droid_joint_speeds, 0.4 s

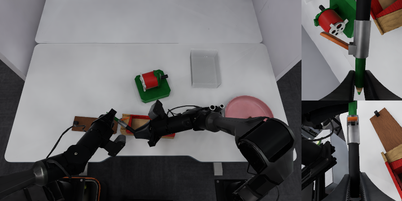R joints 36 106 -43 -81 -53 77, 196 44 138, -11 90 -43, 77 -19 -61, 11. L joints -54 68 -24 81 31 8, 244 140 180, 76 -23 -60, -40 56 -72, 10. Camera -4 -4 876, 41 0 -91, 0 -100 0

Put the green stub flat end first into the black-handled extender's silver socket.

[0.00, 0.00, 0.00, 0.00, 0.00, 0.00, 1.00, -0.04, 0.02, 0.00, 0.01, 0.03, -0.05, 0.97]
